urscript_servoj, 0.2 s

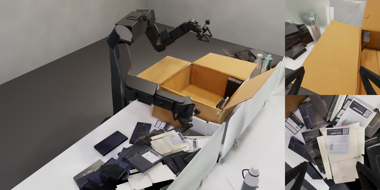R joints -55 48 62 -57 -75 41 89, 567 -395 197, -21 6 -98, 69 -70 -19, 92. L joints 8 -37 24 110 43 -6 -71, 543 443 387, 85 0 -53, -1 -100 -1, 99. Torso joints 20. Base. Camera 842 -1620 1249, -31 76 -56, 93 38 0
servoj([-0.9555, 0.8388, 1.0878, -0.9914, -1.3046, 0.7120, 1.5535]) # right
rq_move(22) # right
servoj([0.1387, -0.6521, 0.4222, 1.9248, 0.7501, -0.1110, -1.2375]) # left
rq_move(2) # left
set_torso([0.020])
set_base([0.000, 0.000, 0.0000])

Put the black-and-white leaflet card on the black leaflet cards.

servoj([-1.0484, 0.7349, 1.2780, -0.7629, -1.3577, 0.8283, 1.5409]) # right
rq_move(23) # right
set_base([0.000, 0.000, 0.0004])
